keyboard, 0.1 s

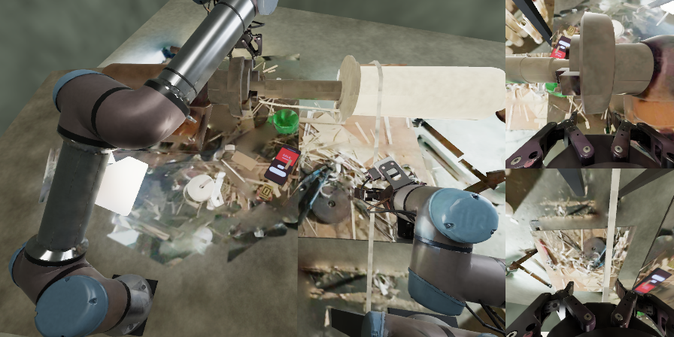R 306 617 249, 6 87 49, -99 0 12, 87. L -73 537 715, -1 99 -13, -99 1 12, 74. Camera 744, -6 88 48, 100 7 0

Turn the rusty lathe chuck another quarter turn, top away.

R> a1 r19 s5 x1 L> r22 s6 i3
